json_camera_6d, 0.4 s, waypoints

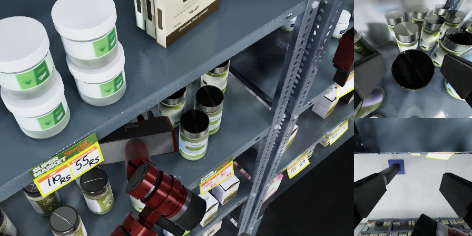R 412 -112 1033, 2 58 82, 78 -52 35, 78. L -99 9 928, -17 -31 94, 98 -17 12, 78. Camera 888, 0 -58 -81
{"right": {"position": [0.412, -0.112, 1.033], "rotation": [-0.627, -0.631, 0.457, 0.779, -0.521, 0.350], "gripper": 0.078}, "left": {"position": [-0.099, 0.009, 0.928], "rotation": [-0.122, -0.935, -0.334, 0.979, -0.170, 0.117], "gripper": 0.078}}

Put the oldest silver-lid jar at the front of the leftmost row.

{"right": {"position": [0.412, -0.112, 1.033], "rotation": [-0.627, -0.631, 0.457, 0.779, -0.521, 0.350], "gripper": 0.077}, "left": {"position": [-0.096, 0.007, 0.911], "rotation": [-0.110, -0.928, -0.355, 0.980, -0.160, 0.117], "gripper": 0.078}}
